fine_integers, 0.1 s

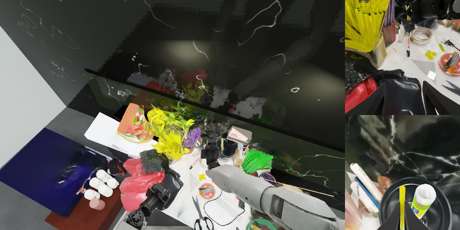R 605 -153 95, 89 -1 -45, -1 -100 0, 5. L 343 89 184, 70 -56 -44, -63 -78 -1, 43. Base. Camera 160 60 1066, 57 0 -82, 1 -100 0
60533,-15331,9501,26712,-48,16416,485,34258,8900,18353,22631,-8067,14211,4344,0,0,0

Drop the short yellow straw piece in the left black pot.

60533,-15331,9501,26712,-48,16416,1724,34269,8923,18325,22632,-8067,14211,4446,0,0,1
